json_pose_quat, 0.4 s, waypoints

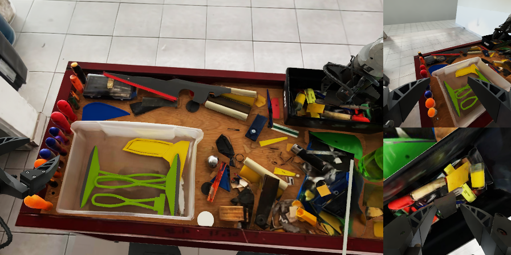R 545 -294 66, 12 5 -99, 55 83 10, 51. L 257 399 222, 72 -35 -60, -41 -91 3, 90. Camera 87 79 745, 42 4 -90, 8 -100 0
{"right": {"position": [0.545, -0.294, 0.066], "rotation": [0.049, 0.290, 0.955, 0.040], "gripper": 0.051}, "left": {"position": [0.257, 0.399, 0.222], "rotation": [0.106, 0.876, -0.183, 0.433], "gripper": 0.090}}

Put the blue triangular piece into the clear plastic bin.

{"right": {"position": [0.546, -0.294, 0.071], "rotation": [0.047, 0.290, 0.955, 0.039]}}
